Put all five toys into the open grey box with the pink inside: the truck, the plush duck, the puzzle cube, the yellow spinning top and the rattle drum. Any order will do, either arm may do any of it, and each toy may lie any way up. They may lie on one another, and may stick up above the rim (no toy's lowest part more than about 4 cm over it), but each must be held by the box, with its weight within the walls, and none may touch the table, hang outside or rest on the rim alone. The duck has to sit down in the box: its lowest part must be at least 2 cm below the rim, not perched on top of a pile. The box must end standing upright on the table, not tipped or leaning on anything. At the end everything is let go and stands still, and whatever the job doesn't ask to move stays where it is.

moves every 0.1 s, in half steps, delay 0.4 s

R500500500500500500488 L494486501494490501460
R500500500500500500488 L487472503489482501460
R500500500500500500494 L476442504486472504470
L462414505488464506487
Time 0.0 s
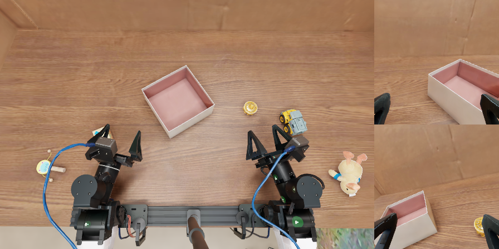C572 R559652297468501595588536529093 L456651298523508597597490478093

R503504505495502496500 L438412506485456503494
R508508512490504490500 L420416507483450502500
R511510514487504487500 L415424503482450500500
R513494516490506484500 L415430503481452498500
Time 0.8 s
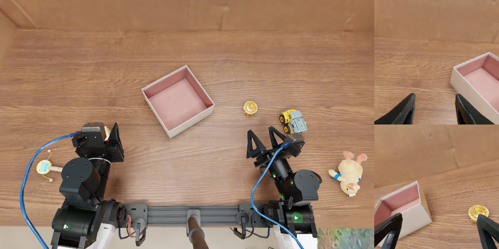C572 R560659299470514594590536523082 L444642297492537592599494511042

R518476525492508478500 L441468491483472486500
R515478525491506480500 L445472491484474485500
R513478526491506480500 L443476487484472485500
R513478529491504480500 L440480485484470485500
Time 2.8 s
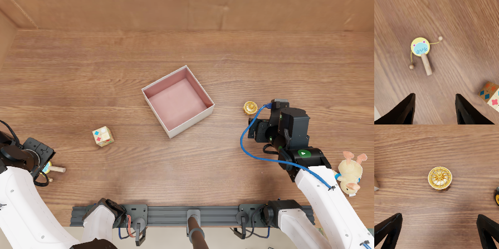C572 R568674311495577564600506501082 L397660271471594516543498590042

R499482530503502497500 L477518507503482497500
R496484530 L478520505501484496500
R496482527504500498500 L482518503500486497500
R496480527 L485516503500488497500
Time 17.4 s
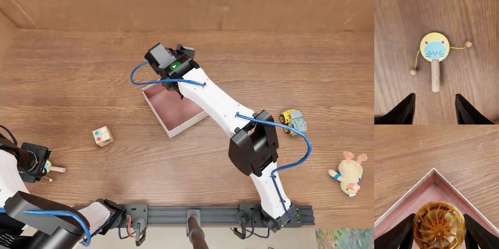C572 R500674349514584552597498478051 L388681269484599502514500599042

R510562490495500496490 L496536499
R510550490495500496490 L500528497
R509544492495500496490 L500524497
R509538492 L498520499
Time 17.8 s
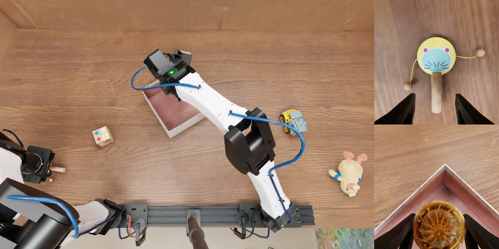C572 R499681350512583554597500478051 L386689269484599502513500599042

R509538492495500496490 L500520497
R510536490495500496490 L503520497
R509530492495500496490 L501514498
R509530492 L501514498
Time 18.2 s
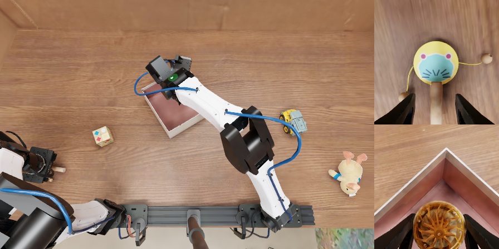C572 R499687350512583554597500478051 L386693269484599501513501599042

R509530492 L500514500
R509532492 L501518498
R510530490495498496490 L501516498
R510524490 L503510497
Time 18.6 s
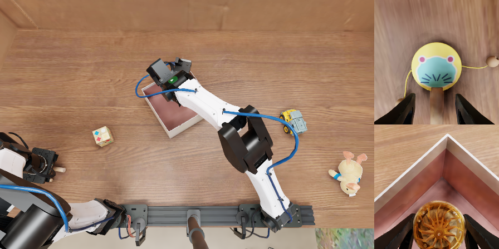C572 R499690350513583554597500478051 L385696269485599501513501599042

R510518490 L501504498
R509514492 L501504498
R508514493
R507510495
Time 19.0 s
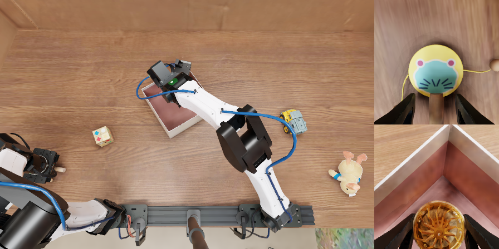C572 R499692350513583554597500478051 L385698269485599501514501599042

R504508495
R505508497
R505508497
R504508495
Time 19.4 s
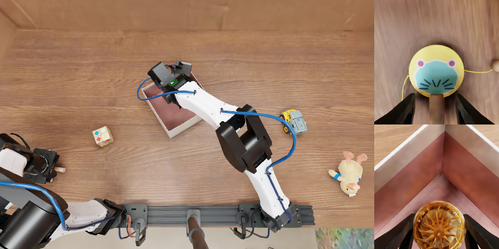C572 R500693350513584553597499478051 L385698269485599501514501599042

R505508497
R505508497
R505508497
R505508497
R505508497
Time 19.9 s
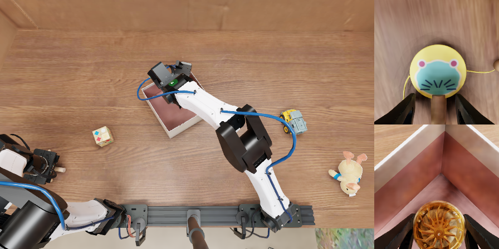C572 R500693350513584553597499478051 L385698269485599501514501599042

R504508495
R503506497
R501504498
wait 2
R501502498498500499514 L500498500500498500460
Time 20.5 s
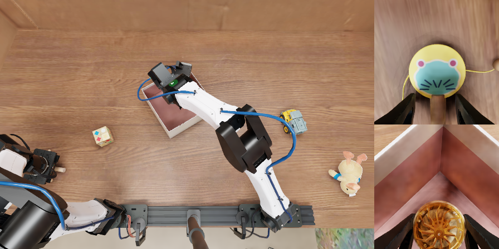C572 R500694349513584553598498478051 L385698269485599501514501599042

R501502498497500500512 L500498500500498500460
R501502498499500502509 L500498500500498500483
L500498500500498500486
L500498500500498500486
L500498500500500500486
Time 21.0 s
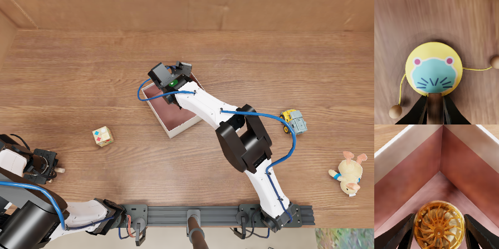C572 R500694349513584553598498478058 L385698269486599501514501599015

L495484503500500503490
L488470508
L498452512502502504490
R500496503 L504434521505504507490
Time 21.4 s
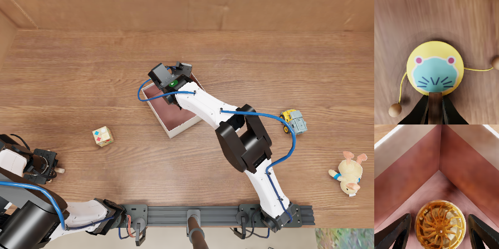C572 R500694349514584552598498478062 L385698269486599501514501599014

R500496503 L519422534507508511490
R500496503 L530418545508512512490
R499496502 L530430542508510509490
R499496502 L533434542508510509490
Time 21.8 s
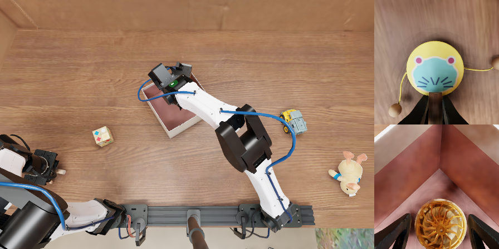C572 R500695349513584552598498478062 L388696267490599498515503599014

R499496502 L534438543508510509490
R499496502 L534438543507510511490
R499496502 L518448535507504511490
R500496503 L512456530507502511490
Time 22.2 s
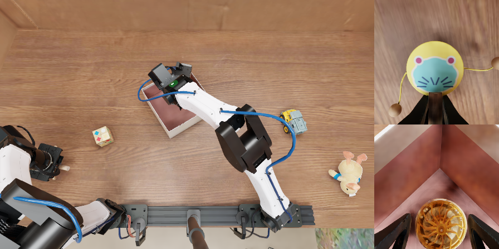C572 R500695349513584552598498478062 L395689271489599500522502597014

R499496502 L511460524505502509490
R499496502 L513460526505502509490
R499496502 L508460525507502511490
R500496503 L505462522507500511490
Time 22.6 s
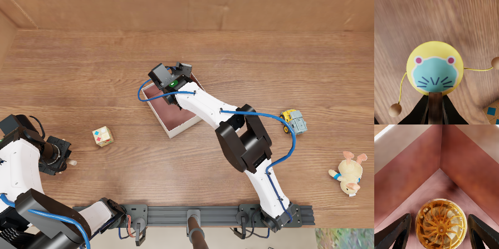C572 R500695349513584552598498478062 L402684276489599501529502596014

R500496503 L504462521507500511490
R499496502 L502464520505500509490
R499496502 L502464520507502508490
R499496502 L502464520508502509490
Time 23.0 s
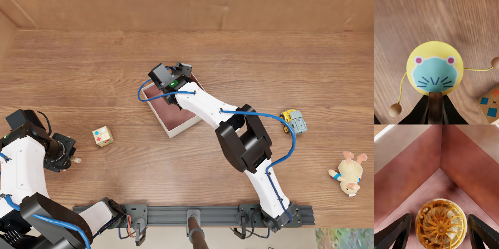C572 R500695349513584552598498478062 L406682278489599502531502595014

R499496502 L498466519508500509490
R500496500 L495468516508500509490
R499496502 L491470514507498508490
R500496500 L491472514507500508490
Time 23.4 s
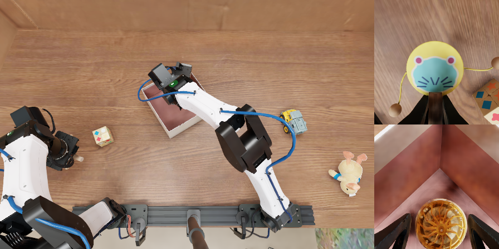C572 R500695349513584552598498478062 L409681279489599501533502594014

R500496500 L490472515505500509490
R500496500 L490472515505500509490
R502496501 L491472514507500508490
R502496501 L490472512507500508490
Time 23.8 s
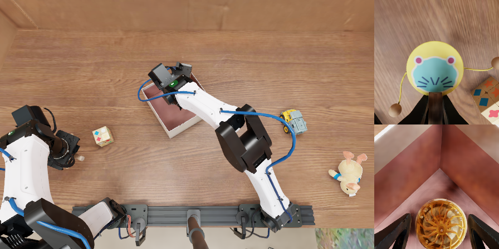C572 R500695349513584552598498478062 L409680279489599501533502594014

R500496500 L490472512507500508490
R500496500 L490472512507500508490
R500496500 L490472512507500508490
R500496500 L491472514507500508490
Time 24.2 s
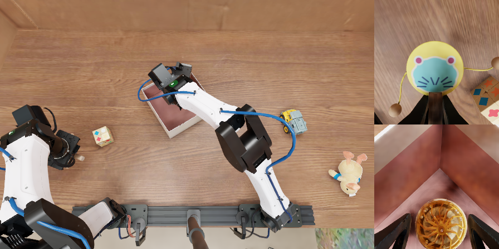C572 R500695349513584552598498478062 L409680279489599502533502594014

R500496500 L491478511505500507490
R502496501 L495486506
R502496501 L497492503
L496492505
R500496500 L496492505
R500496500 L496492505
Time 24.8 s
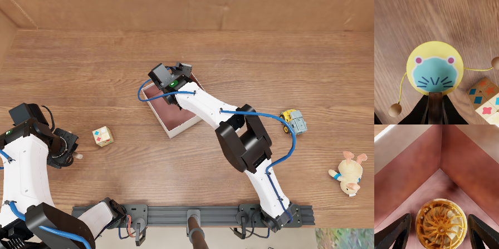C572 R500695349513584552598498478062 L409678280487599504533501594014

R500496500 L496492505
R499496502 L496492505
R499496502 L497494503
R499494502 L499496502
R499496502 L499496502
R499494502
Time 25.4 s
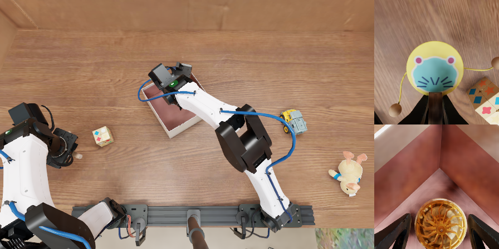C572 R500695349513585552598498478062 L408677280487599504533501594014

R499496502
R499496502
R499494502
R499494502
R495476506 L521492509500502503490
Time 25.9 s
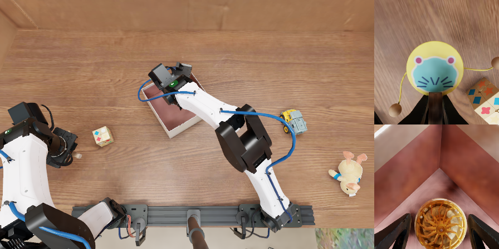C572 R500695349513585552598498478062 L408677280486599504533501594014

R491458511505500504500 L540484520500506503490
R489428514506500505500 L555476527500510503490
R485400519509500508500 L556474530500508503490
R490378515508498509500 L553476527502506504490
R494364513505496509500 L547480525502504504490
R497364510504494511500 L540482520502502504490
R513376506504492514500 L539484522500502503490
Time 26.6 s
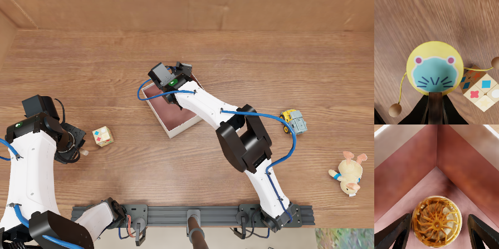C572 R501693348515585550598496478062 L415674284486599504540502592014

R535392495501492511500 L542484521500504503490
R547406487497490507500 L539486522499504502490
R561426475493488505500 L542490521499504502490
R568446470492486504500 L545492524497506500490
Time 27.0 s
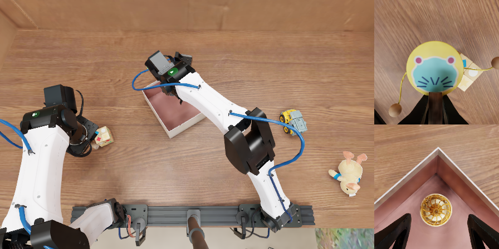C572 R501677347513587548598496481062 L425669289484599506546502589014

R572456468492486504500 L548494523497506500490
R572456471493486505500 L549494525497506500490
R571458470493486505500 L549494525497506500490
R570462471493486505500 L549494525497506500490
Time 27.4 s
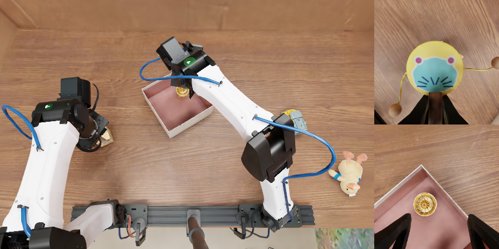C572 R511666344509588546599498485062 L433665293483598509551501586014

R571468470493484505500 L549494525497506500490
R573474467493484505500 L551494526496506502490
R572474466493484505500 L549496525496506502490
R571476467493484505500 L551498526496506502490
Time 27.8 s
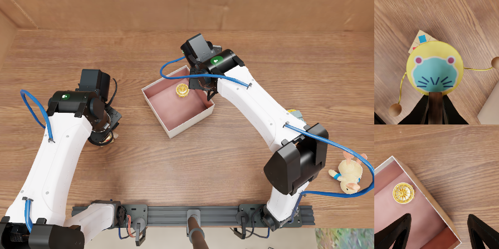C572 R524661339506591542599499489062 L442662298484598510556500583014

R571478467495482503500 L551498526496506502490
R572484466493482502500 L551498526496508502490
R571486463492482504500 L551500526496508502490
R571488463492482504500 L551502526496508502490
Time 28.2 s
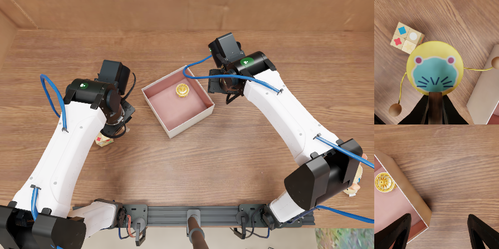C572 R538658334502592538600500494062 L451659302485598511561500579014

R570488464492482504500 L553504527496508502490
R570490464493482502500 L553506527496508502490
R570492464493480502500 L553506527496508502490
R569494463493480502500 L551508526495508503490
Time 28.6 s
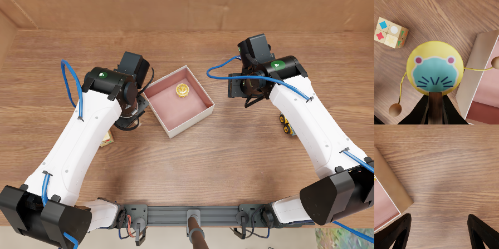C572 R550657330500594535600500498062 L460657306485598513566500575014

R567494465495480503500 L554512526495508503490
R567496465495480503500 L555516527495510503490
R566498466495480503500 L554518526496510502490
R566500466495480503500 L553522527495510503490
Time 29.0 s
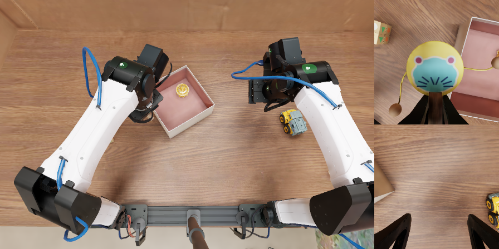C572 R566656324499595530600500503062 L470655312487598514571500571014

R568500467495480503500 L551528526495510503490
R566500466495480503500 L552532524495510503490
R566504469496478502500 L546544522495510503490
R565508470496478502500 L542552521495512503490
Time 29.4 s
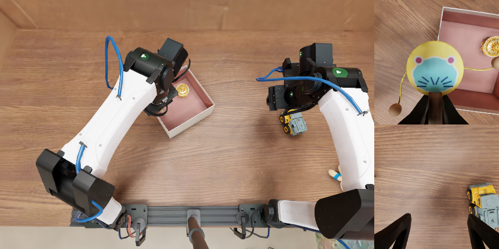C572 R579657319497597526600501508062 L480655316488598515575500566014

R560512471493480502500 L538556520495512503490
R538510479495482503500 L527546517495510503490
R529520487495484503500 L520546511496510502490
R525526492495488503500 L514544509497508500490
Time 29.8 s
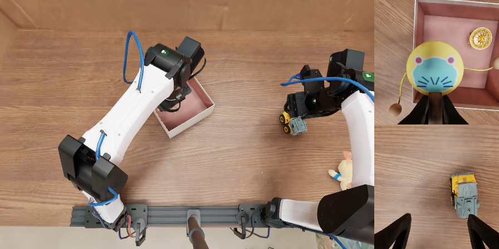C572 R593657314496597522599501513062 L488659320488598514579501562014

R526530490493490502500 L509550502494508501490
R521530494493492502500 L503558493489508504490
R517526495496494502500 L500558490487508503490
R515524494496496502500 L502556491487506503490
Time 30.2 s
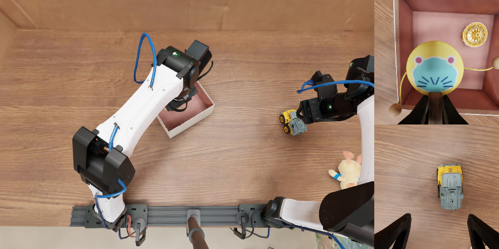C572 R600659311496598520598500519062 L493662323490598517580498560014

R515522494495496503500 L502556488486506504490
R515520494493496502500 L502554488487506503490
R515520497494496501500 L502556488487506503490
R515518497 L500554487487506503490
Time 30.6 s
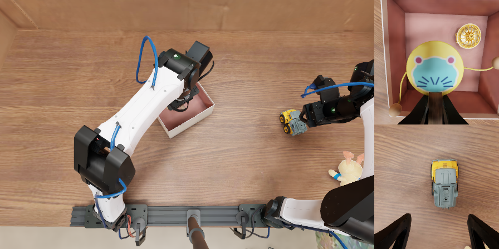C572 R603661310496598519598499522062 L493665324490598517581498559014

R513516497 L500550487486506504490
R505516497 L500546487486506504490
R504514498 L500544487487506503490
R501512498 L499540489487506503490
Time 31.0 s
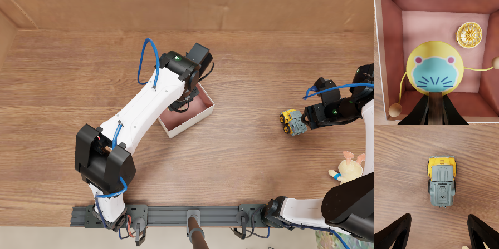C572 R605663309496598518597499523062 L494667324491598517581497559014

R503512500 L497540487489506504490
R503512500 L499538489489506504490
R503512500 L497540487489506504490
R503512500 L499538489489506504490
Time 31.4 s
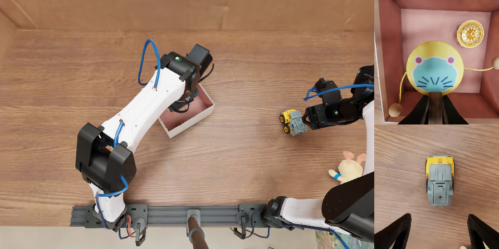C572 R606663309497598518597499524062 L494668324491598516581498559014

R503512500 L497538487489506504490
R503508500 L499538489489506504490
L499538489489506504490
L499538489489506504490
L499538489489506504490
L500500500500500500490
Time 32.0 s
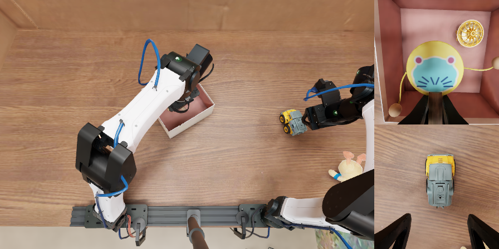C572 R606665309496599517597500524062 L494668324491598516581498558014

L500500500
L500496500
L500496500
R497516510500500500530 L496508512500500500490
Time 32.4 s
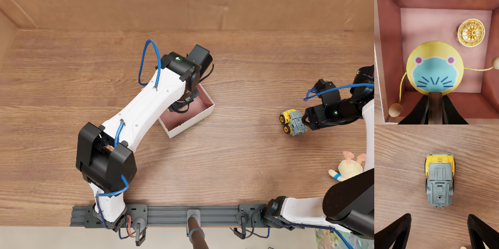C572 R606665309496599516597500524062 L494669323491598515582499558014

R492534522500500500530 L490520522
R487560526499500502515 L491548521496500502490
R482578522 L491576514493502502490
R477560512 L487570503490500502490
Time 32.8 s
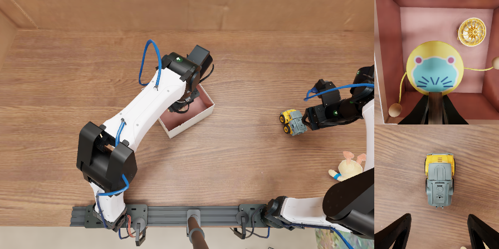C572 R606665309496599516597500524070 L494669323491598515582499558014

R479550506 L485572496489500504490
R484538507 L488566498494500501490
R484540507 L488568498
R485532503 L485556493493498502490
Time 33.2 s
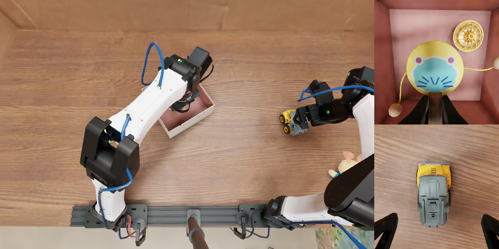C572 R607676314496598517597500524092 L494677326491598515582499557014

R485526503 L487548494493498502490
R486522504 L488542498
R485524503 L488540498
R484522500 L487538497
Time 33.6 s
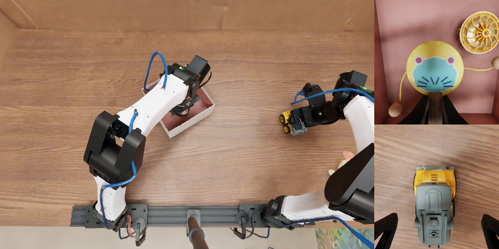C572 R606681315496598517597500524092 L495685326491599515583499556014

R484518500 L485532496
R486516501 L487530497
R486516504 L487530497
R485518503 L487532497
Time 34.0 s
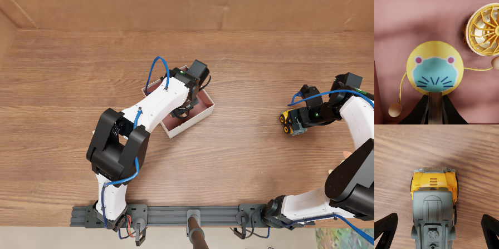C572 R606685315496598517597500523092 L495690326491599514583500556014

R486516501 L487530497
R484512500 L487524497
R486508501 L487520497
R486506501 L487516497
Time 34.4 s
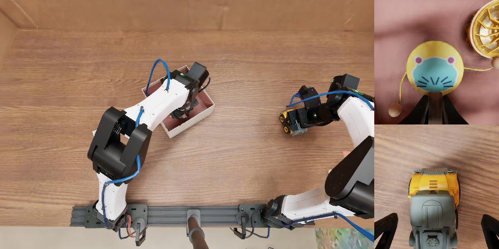C572 R606687316496598517597500523092 L495693326491599514583500556014

R487506500 L487516497
R487504500 L487516497
R487504500 L487514497
R486504501 L487514497
